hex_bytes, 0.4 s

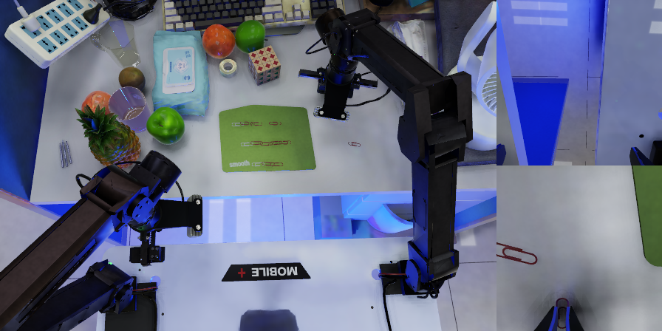R 190 857 460, 1 100 -2, -98 2 20, 7. L -189 795 145, -1 100 0, 3 0 -100, 87. Camera 871, -1 95 32, 100 1 0

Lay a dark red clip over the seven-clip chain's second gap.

9169757187F8807B50FFF800800800800800800011
